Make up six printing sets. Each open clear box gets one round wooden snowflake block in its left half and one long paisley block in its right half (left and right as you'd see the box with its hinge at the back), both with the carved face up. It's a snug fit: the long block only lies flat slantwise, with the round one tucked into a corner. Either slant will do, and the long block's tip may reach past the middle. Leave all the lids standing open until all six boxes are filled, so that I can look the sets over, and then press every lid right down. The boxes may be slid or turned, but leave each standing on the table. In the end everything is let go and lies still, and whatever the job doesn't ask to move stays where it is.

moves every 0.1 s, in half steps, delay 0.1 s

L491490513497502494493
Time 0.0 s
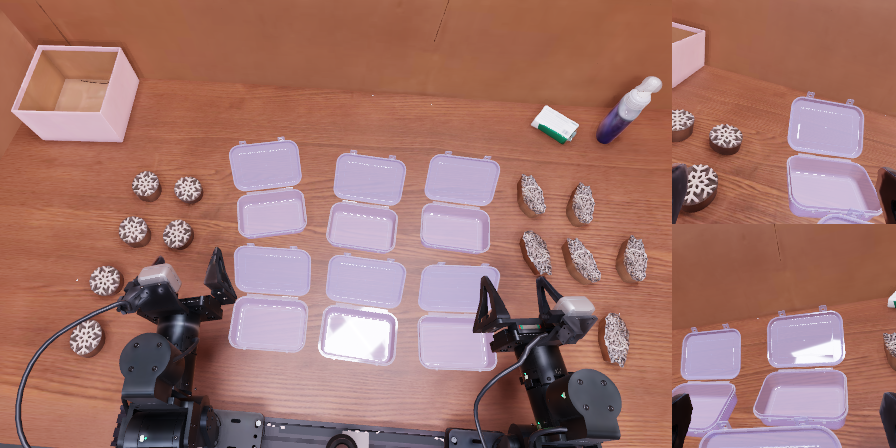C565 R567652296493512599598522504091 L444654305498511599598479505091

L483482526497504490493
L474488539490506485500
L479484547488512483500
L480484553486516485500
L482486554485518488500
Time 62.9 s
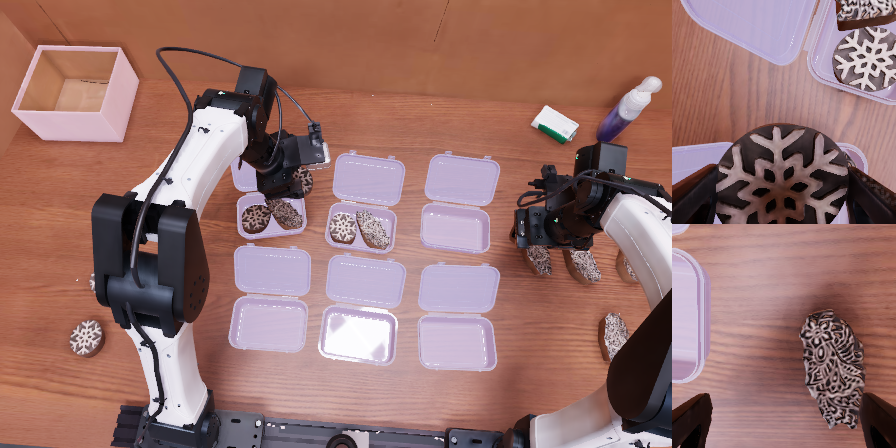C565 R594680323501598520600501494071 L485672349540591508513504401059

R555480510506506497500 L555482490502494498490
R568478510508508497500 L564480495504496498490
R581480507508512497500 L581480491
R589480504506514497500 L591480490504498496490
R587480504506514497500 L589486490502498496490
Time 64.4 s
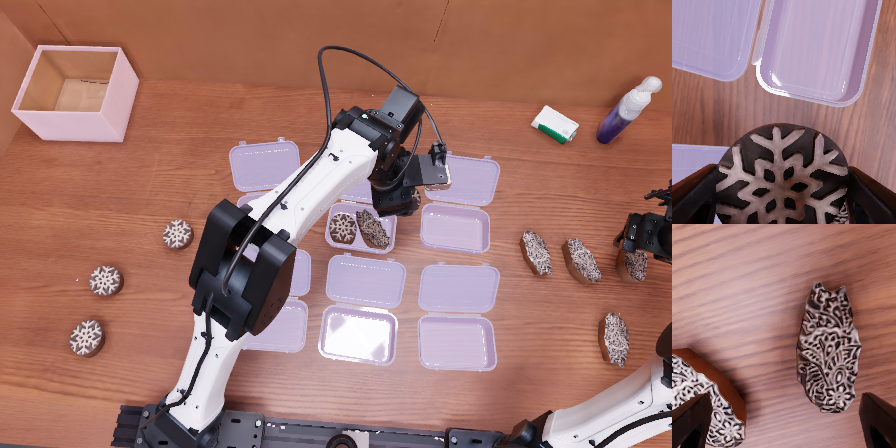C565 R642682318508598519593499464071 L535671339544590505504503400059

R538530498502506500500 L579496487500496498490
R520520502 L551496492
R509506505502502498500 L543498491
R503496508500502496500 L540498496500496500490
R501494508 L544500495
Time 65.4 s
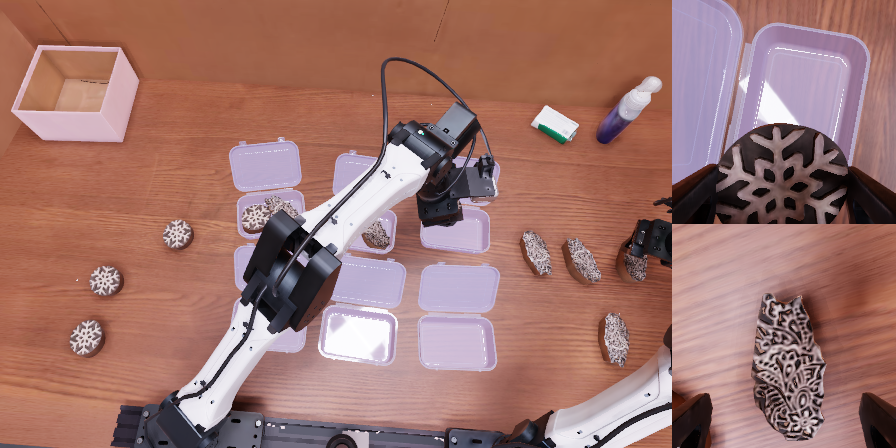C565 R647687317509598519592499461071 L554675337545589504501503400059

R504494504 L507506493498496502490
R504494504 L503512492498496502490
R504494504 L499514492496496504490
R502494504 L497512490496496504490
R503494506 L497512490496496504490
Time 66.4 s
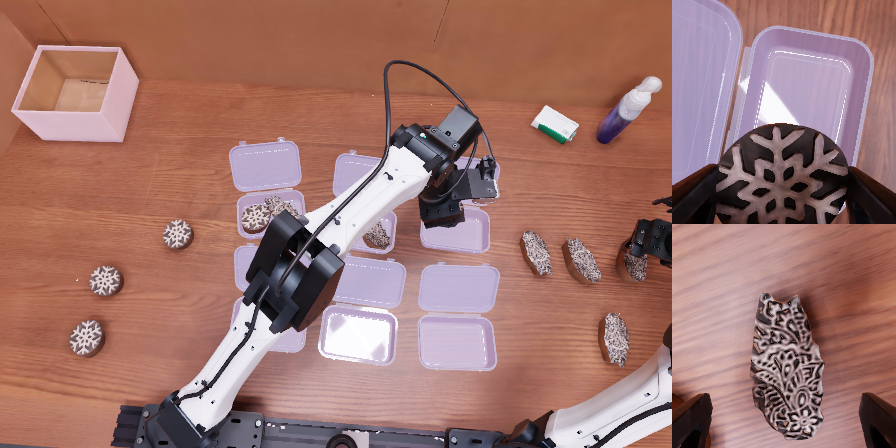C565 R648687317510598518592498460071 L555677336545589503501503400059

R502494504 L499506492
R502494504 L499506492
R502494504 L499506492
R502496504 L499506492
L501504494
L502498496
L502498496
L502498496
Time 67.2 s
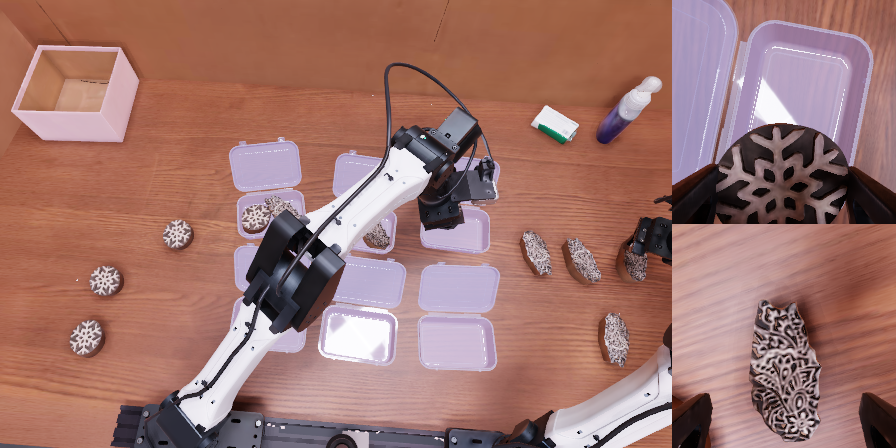C565 R648686318511598519592498460071 L554678336544590503503502400059

L502498496
L502496496
L502496496
L502496498
L502494498
L500492500
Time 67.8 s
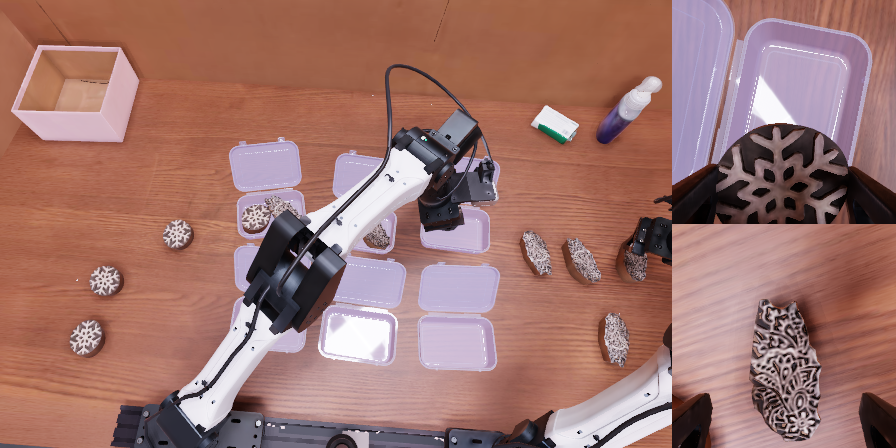C565 R648686318510598519592498460071 L554678336544590502503501400059

L500492500
L500494500
L500492500
L500492500
L500492500
R502512498498500500500 L500506502502500502490
R504522496494498499500 L498520502502502504490
R504534496492498501500 L498536502501504506490
R504538496492498501500 L498552498497504508490
R504524498 L498546498499504508490
R504518500 L500540500499504506490
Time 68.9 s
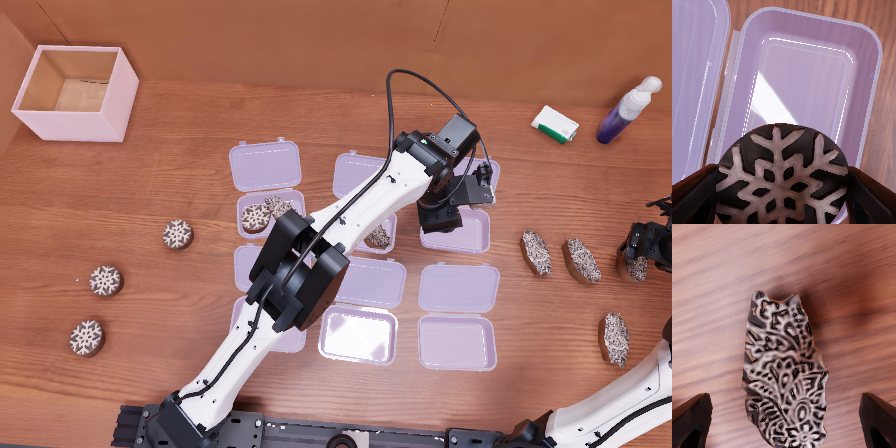C565 R648692317508599514592498460071 L554683336542591501503500400059

R504514504500496498500 L502530502
R502520500 L502530502
R500522498 L500530500500504504490
R500518500498498502500 L496532496499504506490
R498516498 L494532497499504508490
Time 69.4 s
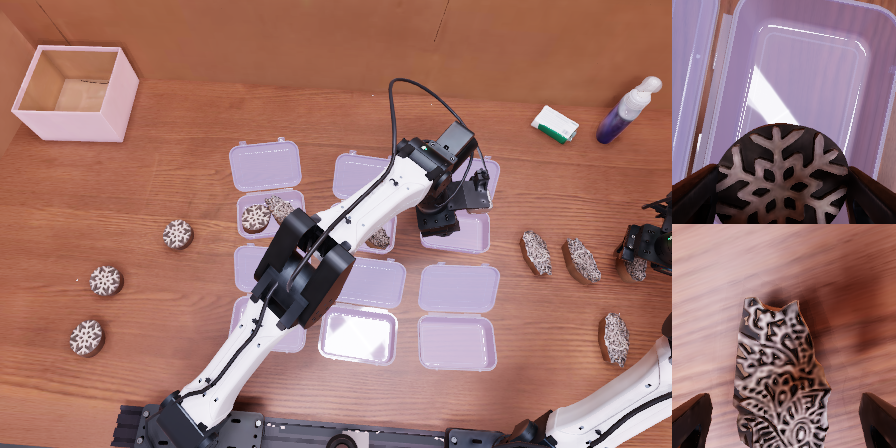C565 R648694317508599514592498460071 L555688336541591501503500400059

R498516498 L494526499499504508490
R498512500500500502500 L492524499501502508490
R498510500 L496516502503502506490
R498510500 L498506504
R500508500 L500504502
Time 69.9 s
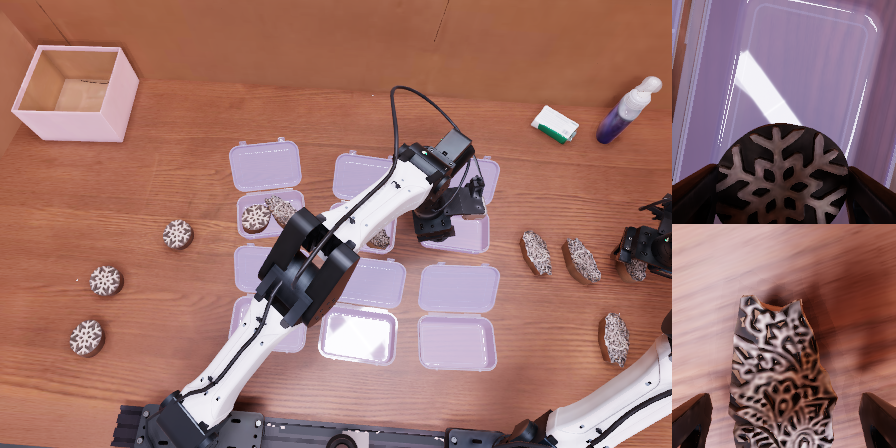C565 R648697317507599513592499460071 L553693335537593499503498400059

R498506500 L500504502
R498506500 L500504502
R498506500 L500504502
R498506498 L500504502
R498506498 L500504502
R498506498 L500504502
R498506498 L500504502
R498506498 L500504502
R496506496 L500504502
R496506496 L500504502
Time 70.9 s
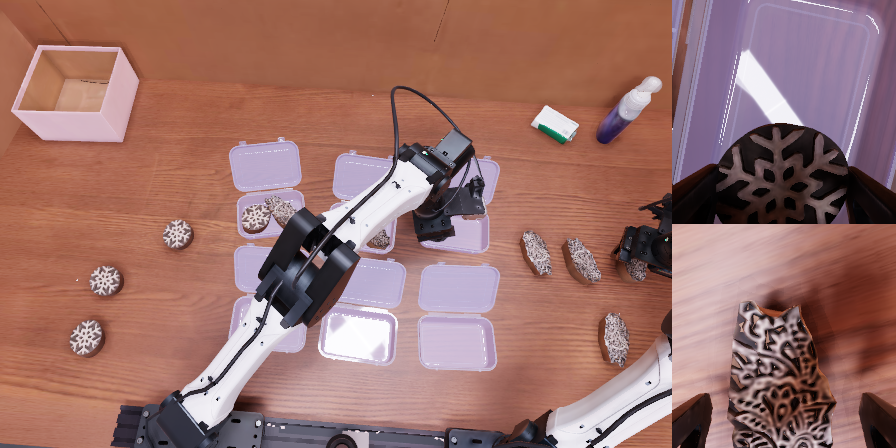C565 R648697317507599513592498460071 L553693336537593500503499400059

R498506496
R496506496
R498506496
R498506496
R496506496
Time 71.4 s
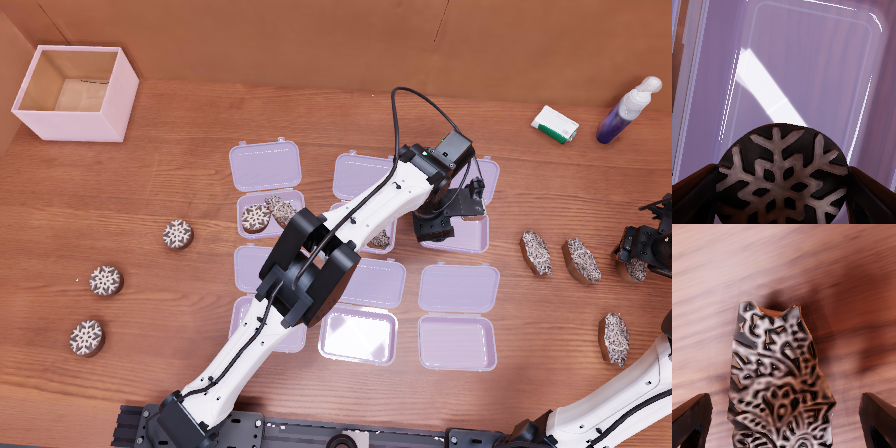C565 R648697317507599513592498460071 L553693336536593500502499400059

R496506496
R498506496
R496506496
R496506496
R496506496
R496506496
R496506496
R496506496
R495506494
R495506494
R495506494498500504460 L502498500500500498514
R495506494498500504460 L502498500500500498506
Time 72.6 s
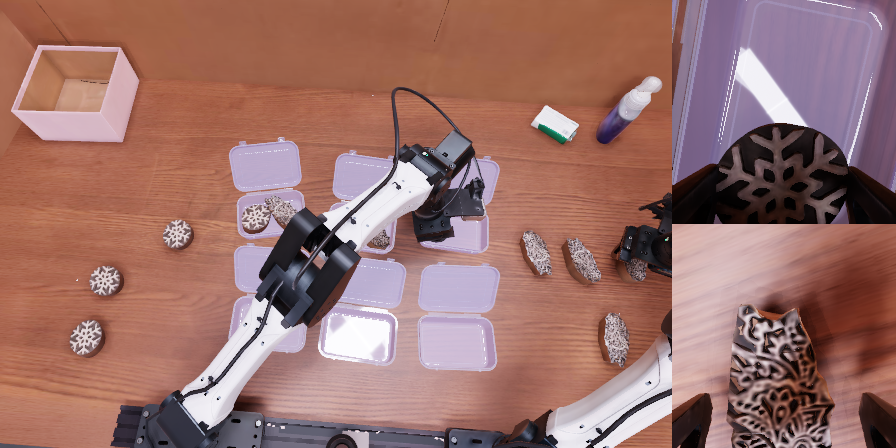C565 R649697317508599514592498460061 L553693336536593500502500400060

R496506496498500502460
R495506494498500502460
R497506494498500502460
R495506494498500502460
R495506494
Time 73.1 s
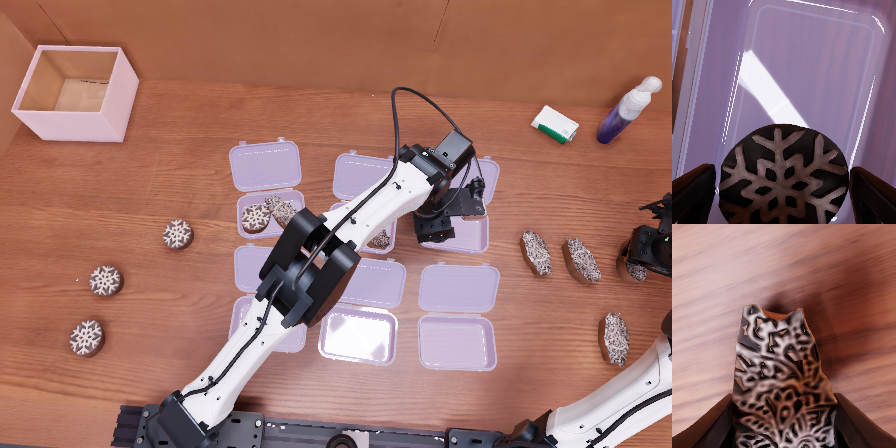C565 R648696318507599514592499460043 L553693336537593501502500400065

R495506494
R495506494
R495506494 L500470498500498498500
R497506494 L500440500504498496500
R495506494 L500426502505496493500
R498478496502500500490 L497394512511498489500
R498448496506500495490 L490364519515498486500
R500426500509502493490 L462376520513498492521
R504402504513502488490 L438400521512498497521
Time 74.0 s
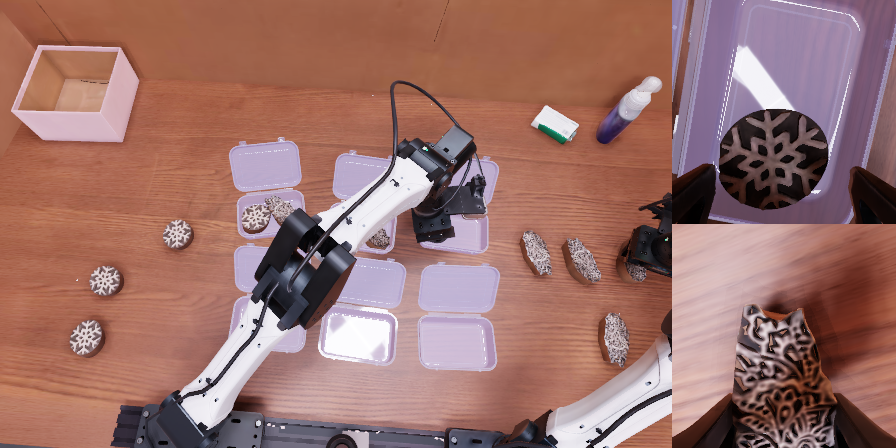C565 R648696317507599513592499460043 L551687334536593500501499400070

R511406511515502486490 L438432521508496499510
R498404514513496488490 L424456525506496501500
R482406518511490491490 L420464523506498503500
R460418521509484493490 L410462524508498503500
R446424522511480493490 L407452529512498501500
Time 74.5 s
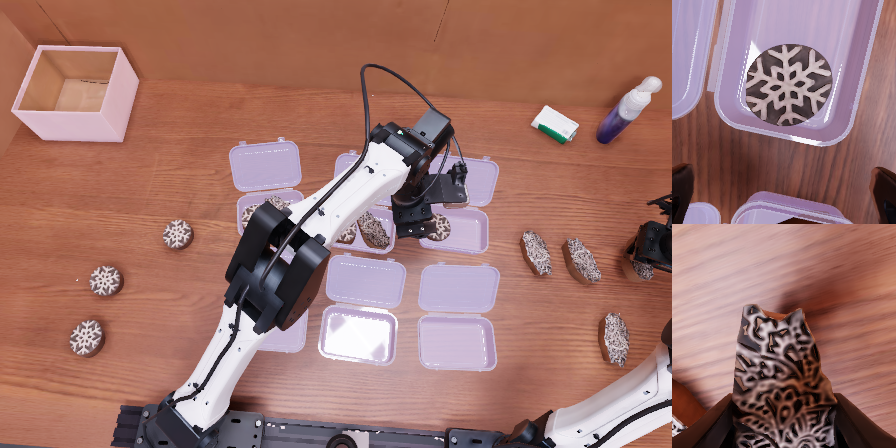C565 R645687316507599514593499462043 L539681336534594501503500400085

R438432523513478492490 L403452529512500501500
R436444521513476494490 L402456525512500501500
R436450523513476494490 L404464523510500503500
R438452525513476494490 L404468519509500505500
R436454523513476494490 L403470515509500505500
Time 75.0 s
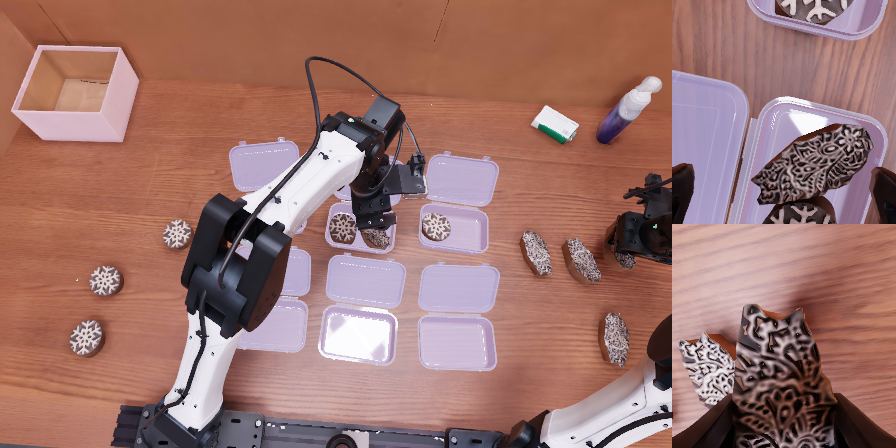C565 R632682320506598517597498475043 L521678340532595503505501400085

R436456523513478494490 L401472511507500507500
R456458517511484495490 L427470510507500505500
R456460517512484497490 L427470512509502505500
R452462518512482497490 L419474509507502507500
R438462519512478497490 L402474509507500509500
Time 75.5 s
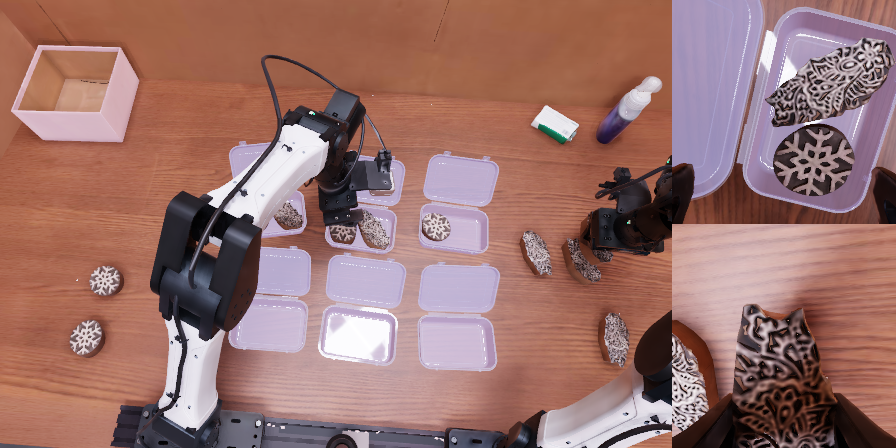C565 R620680322505598519599498487043 L507678341530596502505501400085

R430460522514476496490 L395474514509498509500
R432458522514478496490 L397472512509500509500
R434460520514478496490 L398474507507500509500
R436462519512480497490 L398476505507500509500
R436464519512480497490 L398476504507500509500
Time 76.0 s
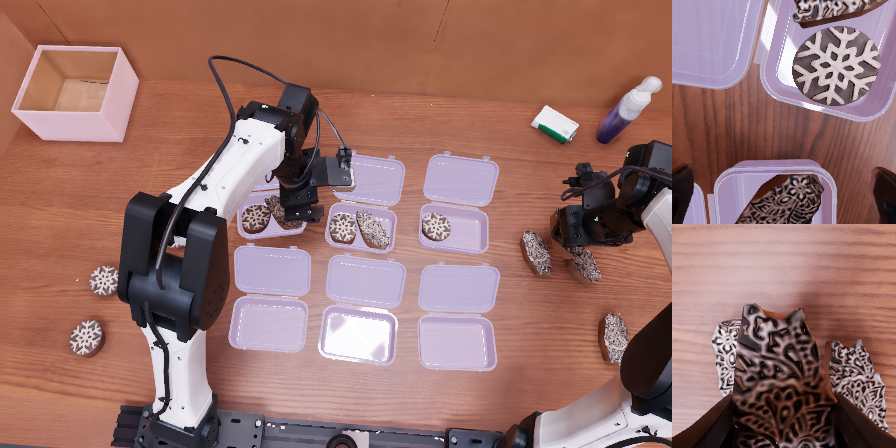C565 R606679325502598521600497501043 L489678343526597504507502400085

R436464519512482497490 L397476500507502511500
R438462517511484495490 L397476498507502511500
R440462517511484495490 L397478496507502511500
R442462517511484495490 L397478494505502511500
R442464519511484495490 L398478489505500511500
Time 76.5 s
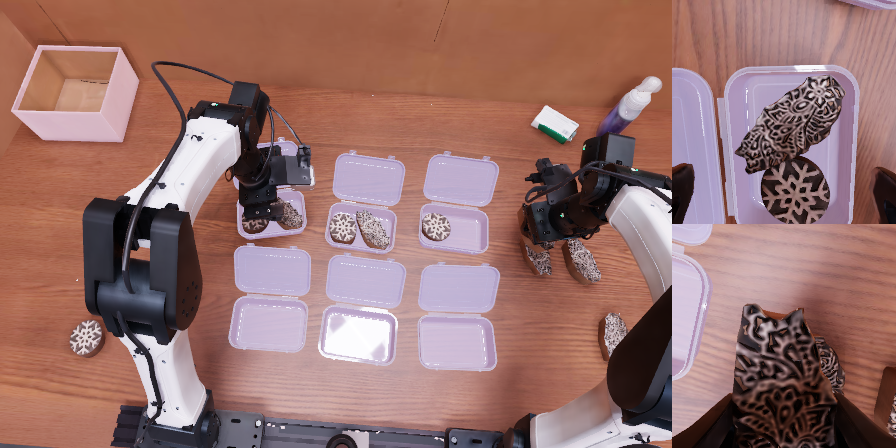C565 R592678327499597522599497516043 L471678344522598505508504400085

R442466517511484495490 L400478487505502511500
R442468523512484497490 L400478485505502511500
R445470528512484497490 L399480483505502511500
R445474530512484497490 L399480479505502511500
R445474530512486497490 L401480475503502512500
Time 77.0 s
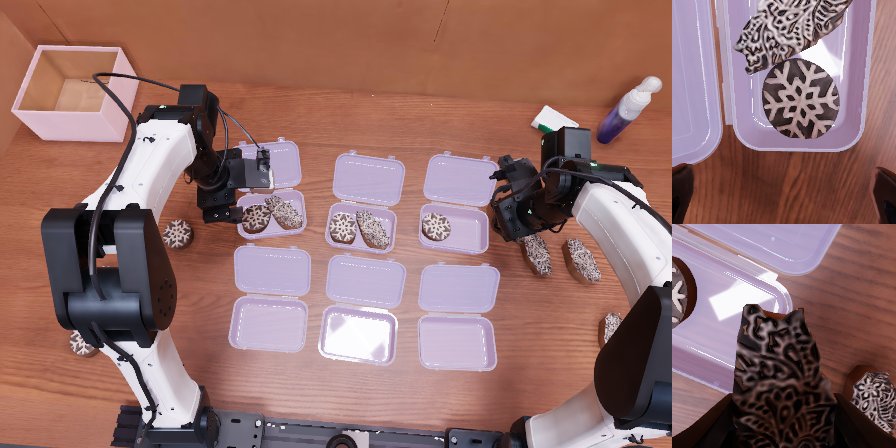C565 R578678330496597523596497529043 L453678343517598506509504401085

R448490522508486497490 L401480475505502511500
R453504513504488498490 L402480473505502511500
R467514512504492498490 L404482471505502511500
R477522509502494498490 L406482470506502513500
R490514503 L414490471505502511500
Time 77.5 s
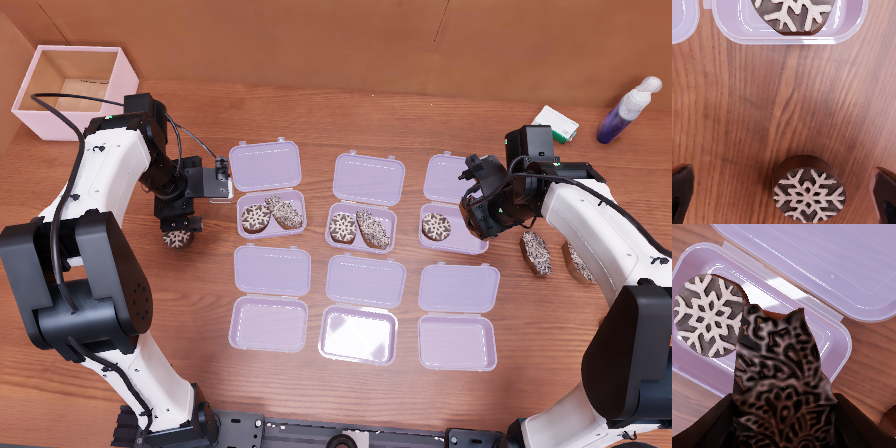C565 R567679332494597525592496540043 L435678338513599506510505401085

R498506500 L425494474505502511500
R502496502 L441496478503502510500
R502494504 L458502483501502508500
R502494504 L470506487501502508500
R502494504 L476512487
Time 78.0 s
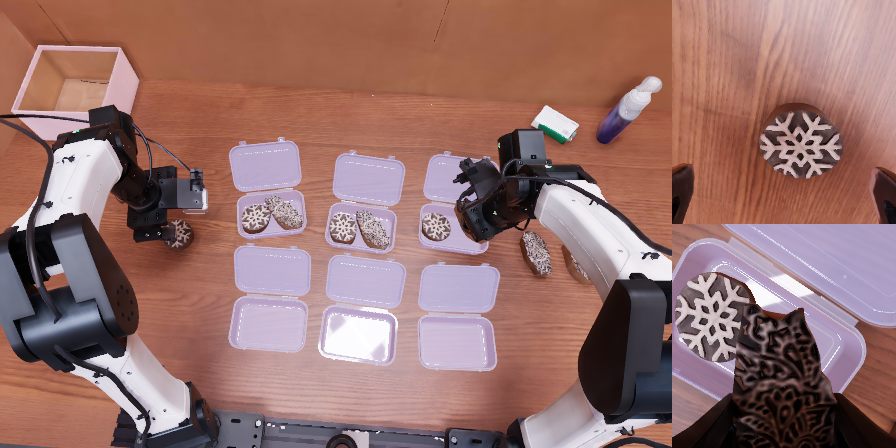C565 R566682332494597524591496540043 L425680335510599507509506401085

R502494504 L478514484
R502494504 L478512484496498504500
R502494504 L478512484
R502494502 L478512486
R500494502 L487512489
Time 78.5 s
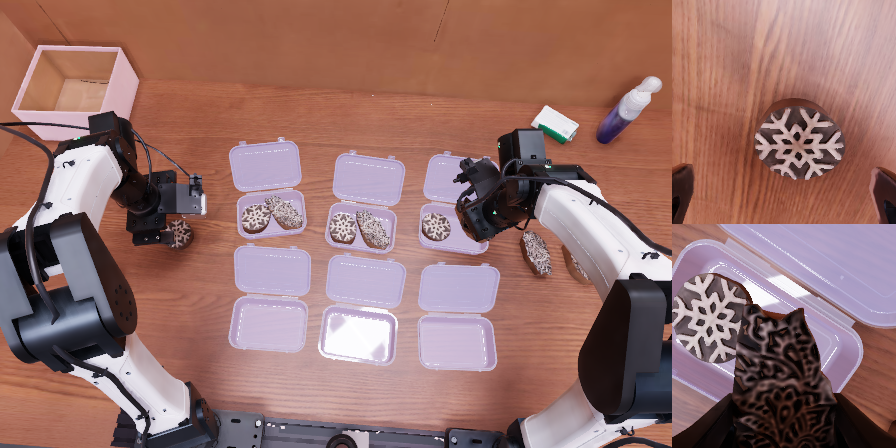C565 R567682332494597524591495540043 L423682335509599508508507401085

R500494502 L493508491
R500494502 L493506491
R500494502 L493508491494498503500
R500494502 L491506489494496503500
R500494502 L491506489494496503500
R500494502 L491506489494496503500
R500494502 L491506491494496503500
R500494502 L491506491496496502500
R500494502 L491506493
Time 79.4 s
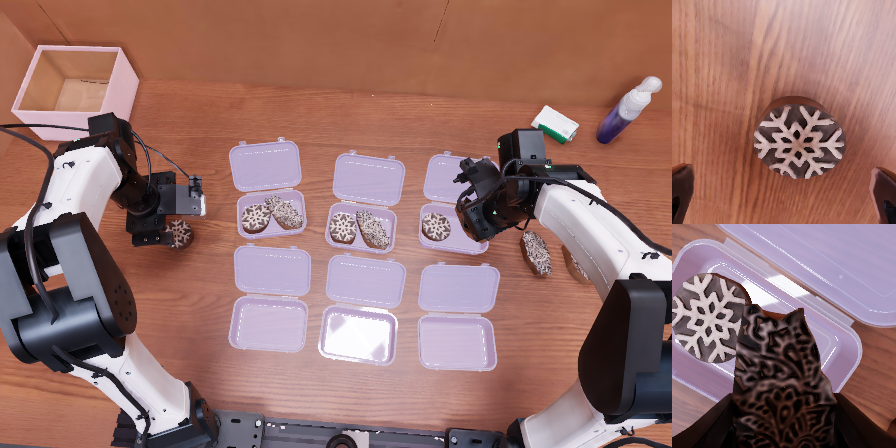C565 R567682332495597524592495540043 L423683335509599508508507401085

R500494502 L493506491
R500494502 L495506491
R500494502 L495506491
R500494502 L495506492
R500496502 L495506492
R500496502 L495504492
R500496502 L495504492
R500496502 L495504492
R500496502 L493504493
R500496502 L493504493
R500496502 L495504492
R500496502 L495504492
L495504492
L495504492
L495504494
L495502494
L496502496
L496502496
R500510500498498500490 L491514495494496503500
R500524502496496498490 L487526493491496505500
R500540500492496499490 L485538494489496505500
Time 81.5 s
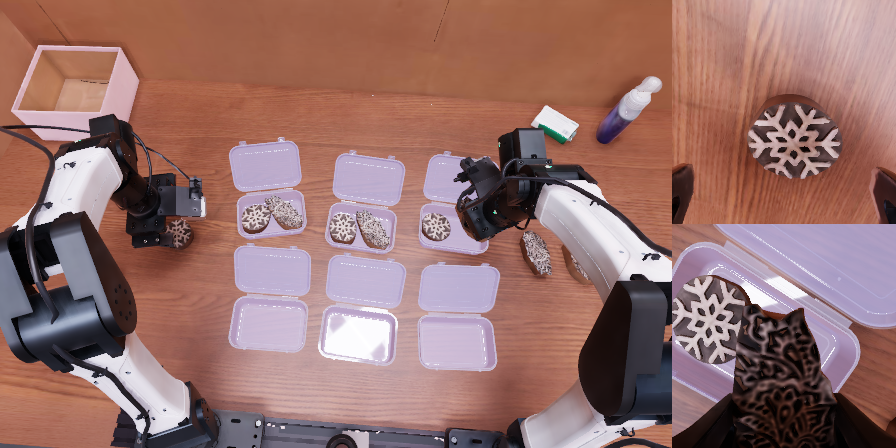C565 R567681333495597525592495540043 L422684334508600506509505401085

R500556498488496499490 L487540495490496503500
R499558494486496500490 L490528499494496503500
R499560492484496500490 L492522499496496502500
R499556492486496500490 L494522499496498500500
R499556494488496499490 L496524496
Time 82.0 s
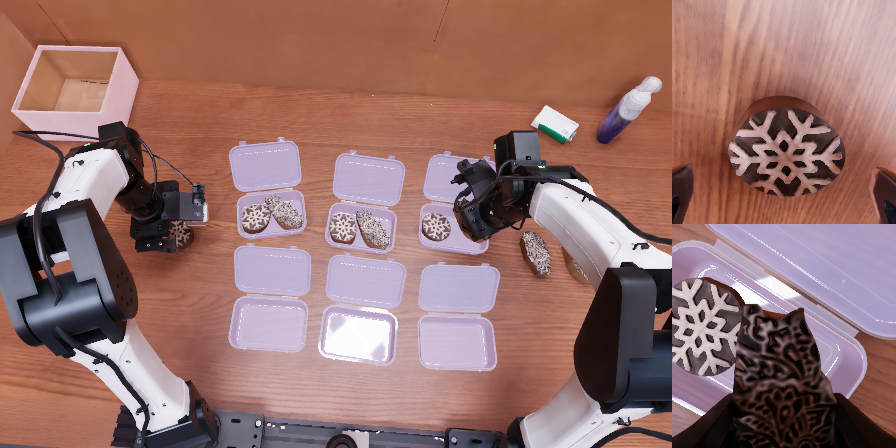C565 R567686334495597523591495540043 L421690333507600501509500400085

R501552492488496499490 L496522496494498501500
R501550490488498499490 L496518496
R501550488486498500490 L498516498496498498500
R501550488486498500490 L498516500
R501550488486500500490 L500516500498500498500
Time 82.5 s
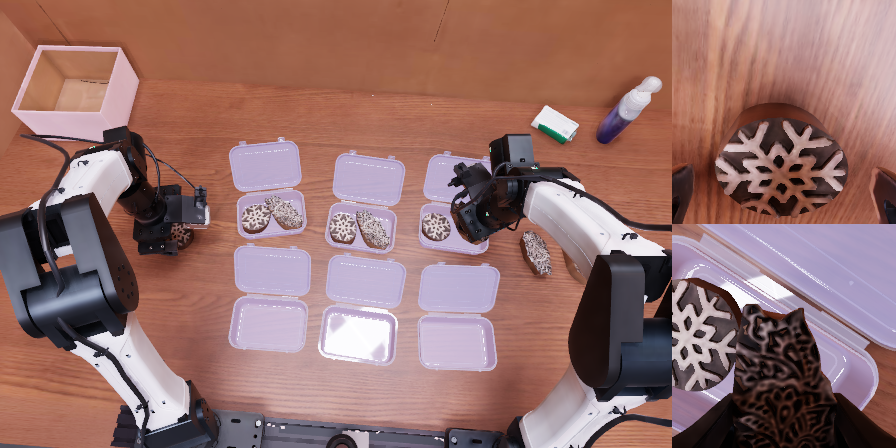C565 R567690334495598521591496541043 L421693333507600498509498400085

R499544490488500499490 L500512502
R499538492490500499490 L500508500
R499532492492498499490 L500506500
R499530492492498501490 L500506500
R499530490492498501490 L500506500
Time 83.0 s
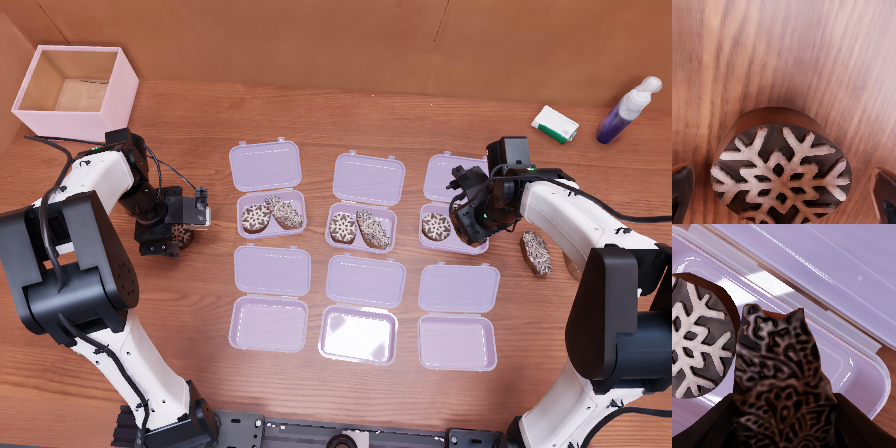C565 R567692334495598520591497541043 L421695333507600498509497400085

R499530490490500501490 L500506500
R499532488490500499490 L500504500
R501530488490500499490
R501530488490498499490
R499530488490498499490
R499530488490498501490
R499530488490500501490
R499530488490500501490
R501532488490500499490
R501530488490498499490
R501530488490498499490
R499530488490498499490
R499530488490500501490
R499530488490500501490
R499532488490498501490
R499532488490498499490
R501530488490498499490
R501530488490500499490
R499530488490500499490
R499530488490500501490
R499530488490498501490
R499542488488498499490 L500500500500500500460
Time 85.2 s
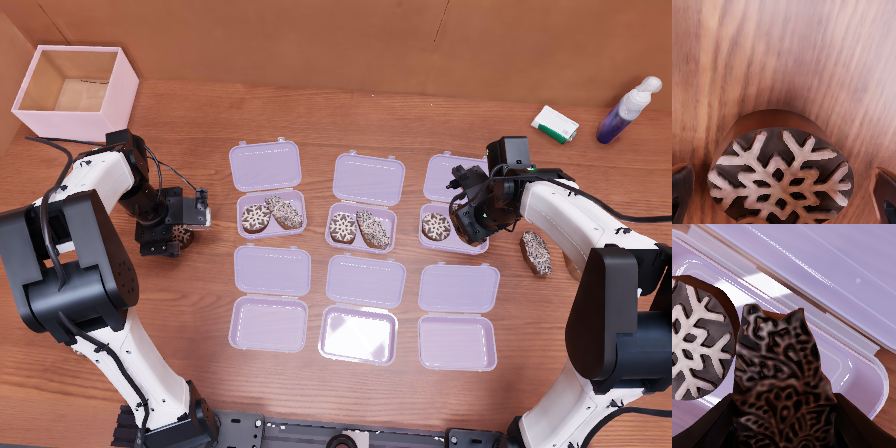C565 R567692334495598520591496541043 L421695333508600497510497401085

R501556488486498500490 L500500500500500500460
R501554488488498499514 L500500500500500500460
R499544488488498499508 L500500500500500500460
R499532488490498499506 L500500500500500500460
R498532486490498501500 L500500500500500500460
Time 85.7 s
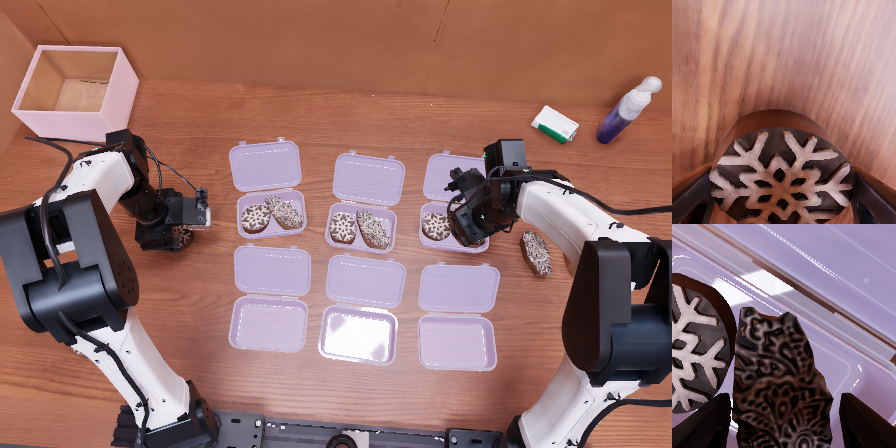C565 R567695334495598519591497541051 L421695333508600497510497401063

R498532486490498501500
R498532486490498499500
R500532486490498499500
R500532486490498499500
R498532486490498499500
R499506488494500501500 L500466502506500501490
R499482490500500500500 L498434502512498503490
R499458494504500502500 L499404508519498504490
R500436500508502501500 L499378512523498507490
R510440497506502501522 L515394490519500504490
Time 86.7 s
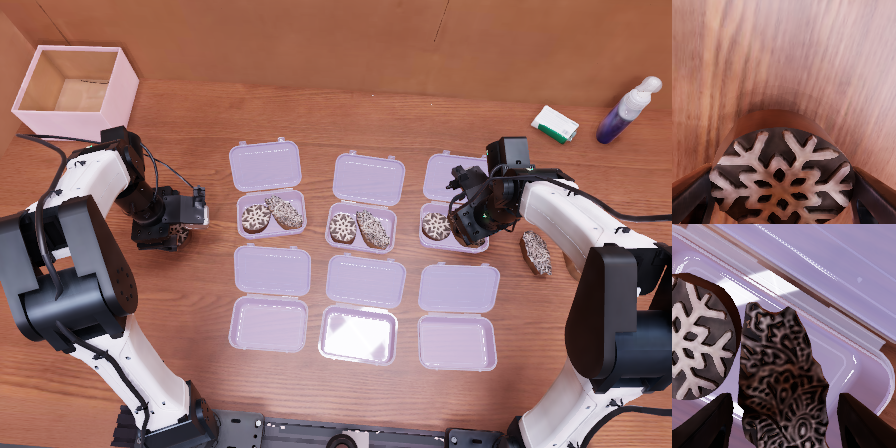C565 R567691334495598521591496541050 L422690332508600499510498401063

R520450498504500502522 L531420468514502500490
R522464500502500502510 L534448462508504497490
R535476490498502502500 L540468447504504498490
R544486479496504502500 L546474444506506497490
R554486478498504502500 L553474434508506497490
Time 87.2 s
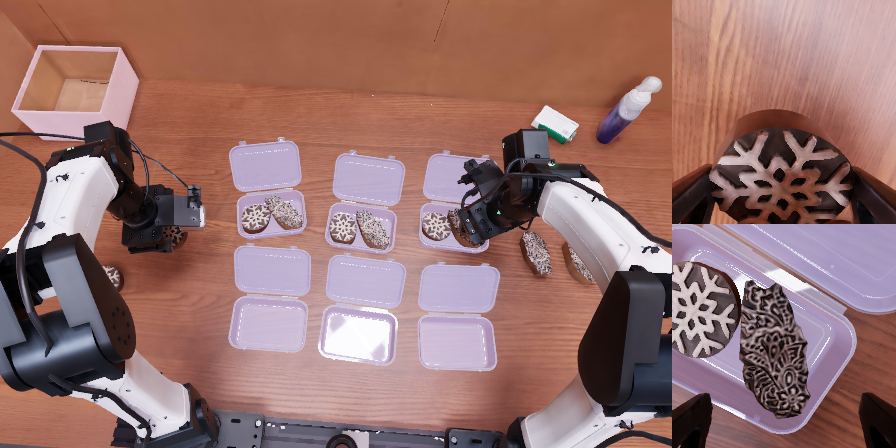C565 R570683332496597522592495539071 L425679325508600503510503401063

R556486478498504504500 L555472433510506497490
R555492474496504504500 L559478435510506497490
R553500472494502505500 L563482436508508497490
R549504472496502504500 L565486436506508495490
R547506473496502504500 L567486434504506496490
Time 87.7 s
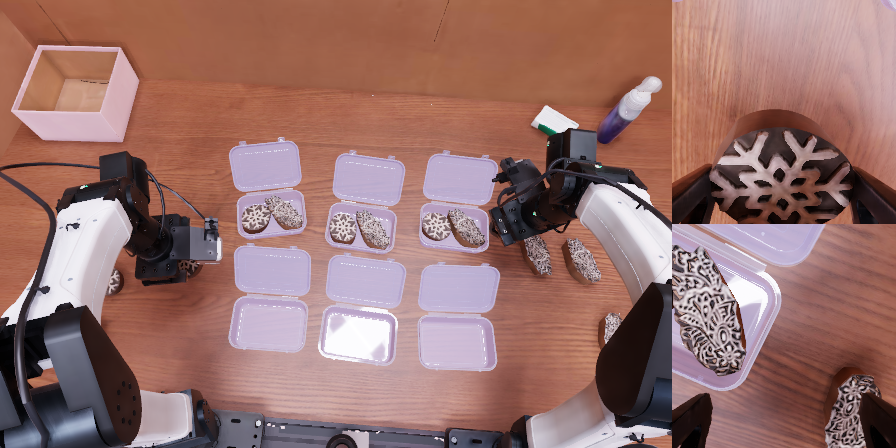C565 R583679329498597524594494532071 L435677311510599505506505400063

R529510475495500507500 L551490450
R531512472495500507500 L553490454504502498490
R537514468495502507500 L561494449502504496490
R549504472496504504500 L574492443502506496490
R556496480500504504500 L578492445502504496490
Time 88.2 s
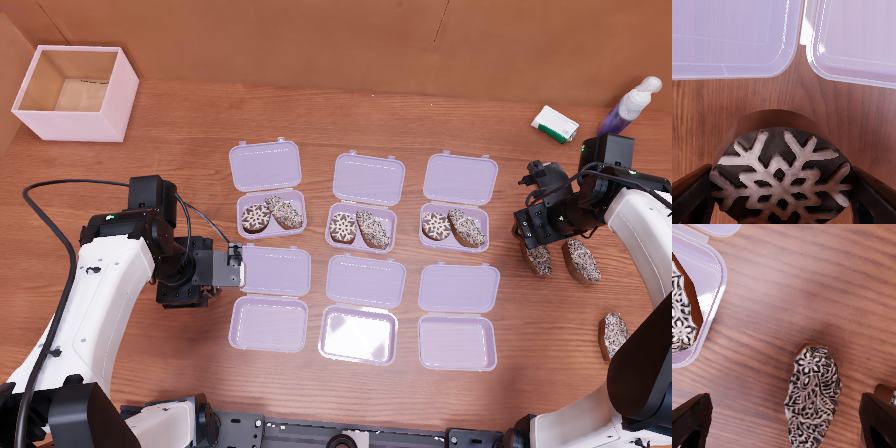C565 R593677327500597525596493528071 L446676301512599506501506400063

R552506480496502504500 L581492449501502494490
R552516480495502507500 L579494451501500494490
R552516482495502507500 L578494459504500496490
R555514484497504506500 L575494465506498497490
R551516486497502506500 L577492473504498498490
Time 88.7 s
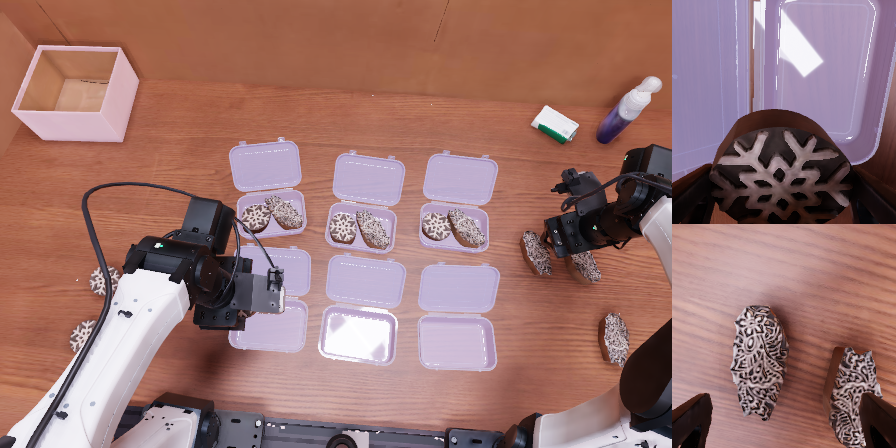C565 R606677322502597525597493522071 L463674293515599506494507400063

R549520486497502506500 L579490483
R531520492497500508500 L553492492504494500490
R534522496497500506500 L556490496504494498490
R540522499501500506500 L566484499506496497490
R532522500499500506500 L554484500506498497490
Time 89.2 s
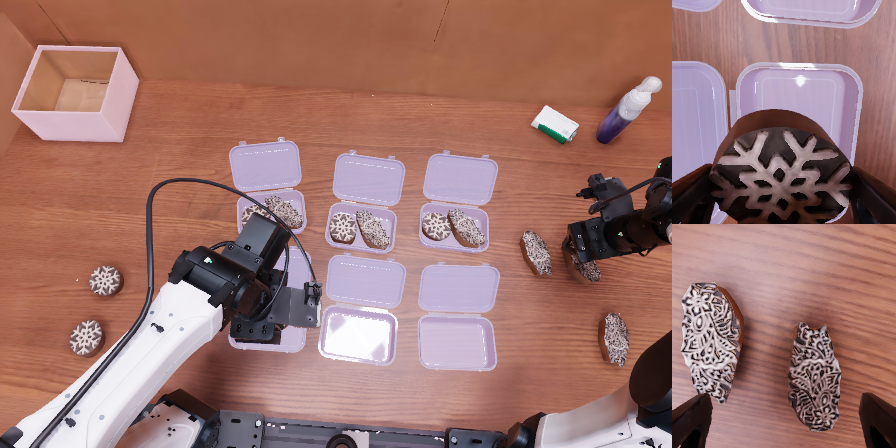C565 R615677320503597525598492517071 L477675288517598504492506401063

R532530494499500506500 L559482501508498497490
R529538491497500508500 L570482500509500495490
R521550488495500509500 L586482498509502495490
R512560485493500511500 L582484497508500495490
R498556486493498511500 L557486502508496497490
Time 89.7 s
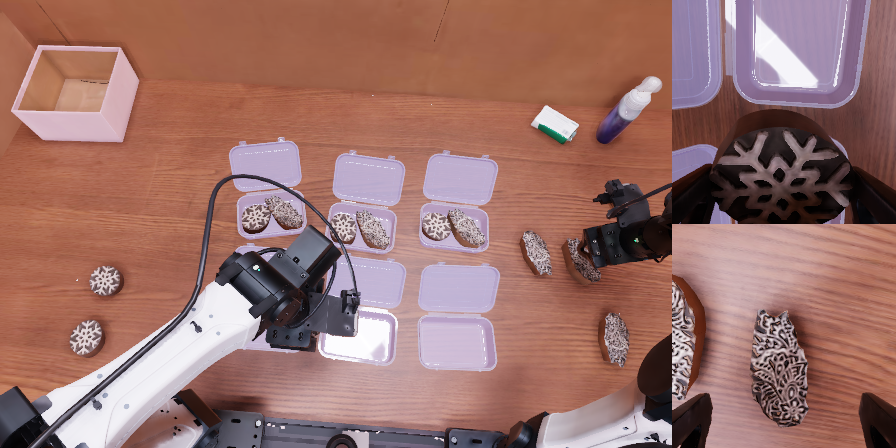C565 R622679318505596526599491514071 L491674285519598504488506401063

R490552483489498511500 L549490503508496495490
R486546483489498511500 L547490503508498495490
R486542485489500509500 L549492503508500495490
R486542485489500509500 L539490504508500497490
R490542485489500509500 L527494503508500499490
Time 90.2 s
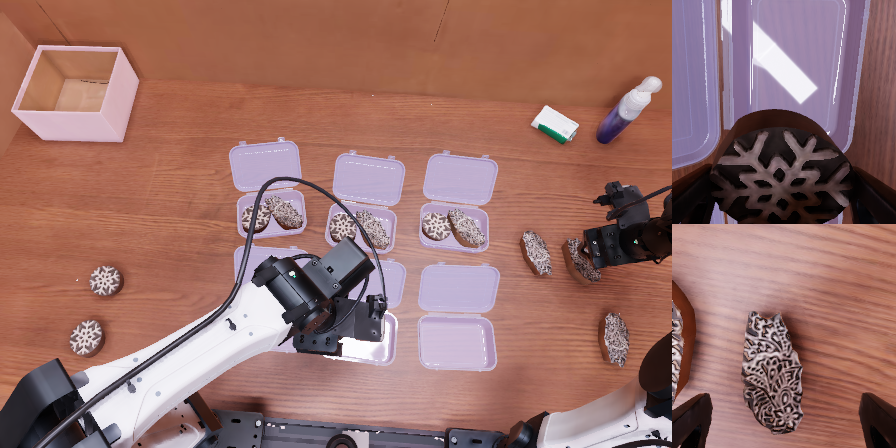C565 R623681318505596526599491514071 L500676284521598503488506401063

R490542483489500509500 L519498504508500499490
R490542483489500509500 L516502502508500499490
R492542483489500509500 L512504501506500499490
R490542483489500509500 L508510497
R490542483489500509500 L503514494502502504490
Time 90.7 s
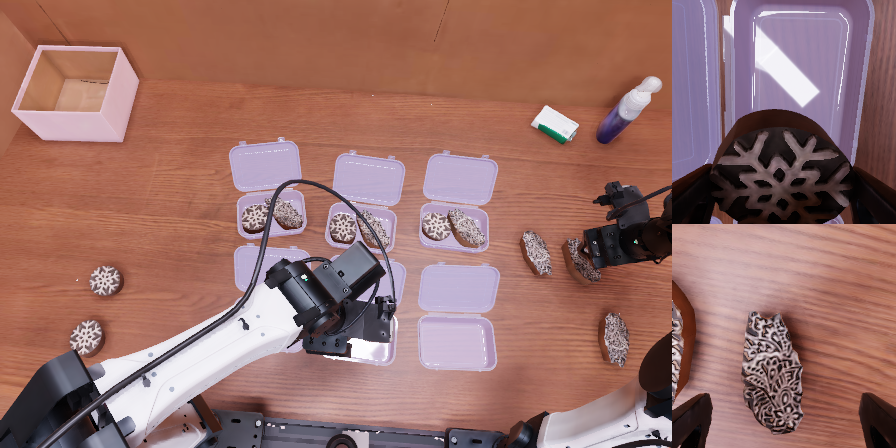C565 R623681318505596526599491514071 L503677284522597505488507401063

R490542483489500509500 L499516490
R492540483489500509500 L497514490
R490542483489500509500 L495508492
R492534485491500507500 L495506494
R492526487493502507500 L495506494
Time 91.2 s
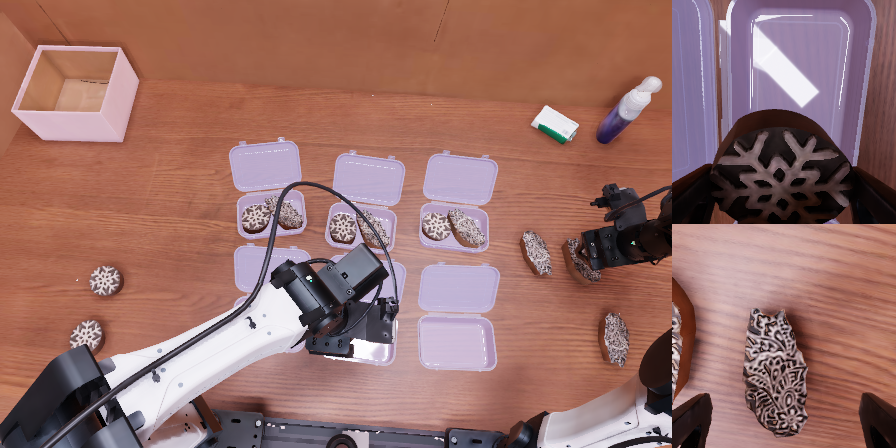C565 R623683318504597524599492514071 L504678284521598504488507401063

R495524489493502507500 L495506494
R495524489493500507500 L495506494
R495524489493500507500 L495506494
R495524489493500507500 L495504494
R495524489495500507500
R495524489495500507500
